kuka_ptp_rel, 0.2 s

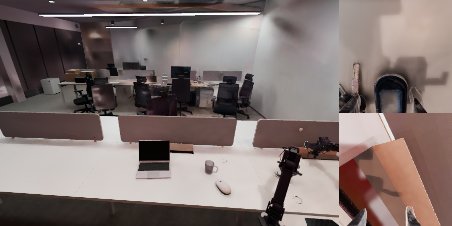R joints -5 139 125 -27 -2 -67, 653 -348 88, 72 -2 -69, 62 -43 66, 37. L joints -38 134 119 -71 0 22, 367 15 34, 0 -4 -100, -86 -51 2, 49. Camera -681 869 976, 92 7 -38, 8 -100 0

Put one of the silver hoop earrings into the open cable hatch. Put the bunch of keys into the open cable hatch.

R: PTP_REL {A1 3.36, A2 -3.11, A3 -1.61, A4 -7.03, A5 2.20, A6 13.89}
R: GRIP(41.2)
L: PTP_REL {A1 2.29, A2 -2.25, A3 1.62, A4 -3.24, A5 -0.07, A6 0.06}
L: GRIP(44.9)
